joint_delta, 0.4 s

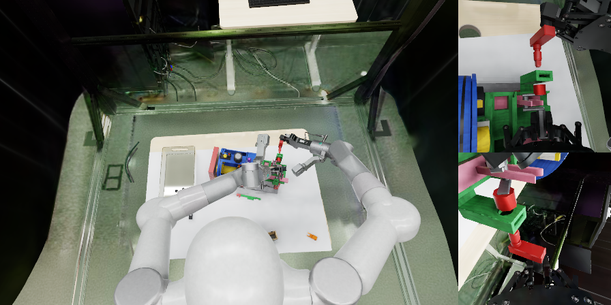R joints 66 48 -100 -49 -38 -39 -28, 592 -243 173, 55 73 -42, 11 43 90, 12. L joints -57 1 81 -74 -117 16 48, 464 -202 147, 40 -51 -77, -21 -86 46, 12. Camera 30 4 1229, 43 -1 -90, -6 -100 -2

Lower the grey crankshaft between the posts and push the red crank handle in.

R500500500500500500500488 L502505501490501505501488
